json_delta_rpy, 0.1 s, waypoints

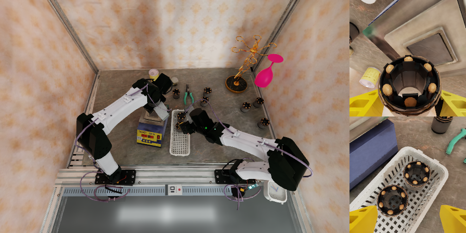R 265 -65 114, 60 41 -69, 56 -83 0, 64. L 331 108 181, 40 10 -91, -66 72 -21, 50. Camera -115 3 852, 49 0 -87, 0 -100 0

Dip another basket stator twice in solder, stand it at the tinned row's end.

{"right": {"position": {"x": -5.7, "y": 2.6, "z": -20.2}, "rotation": {"roll": 0.0, "pitch": 1.1, "yaw": -10.2}, "grip": 0.68}, "left": {"position": {"x": 6.4, "y": 16.8, "z": 9.9}, "rotation": {"roll": 10.9, "pitch": -8.5, "yaw": -5.3}, "grip": 0.09}}
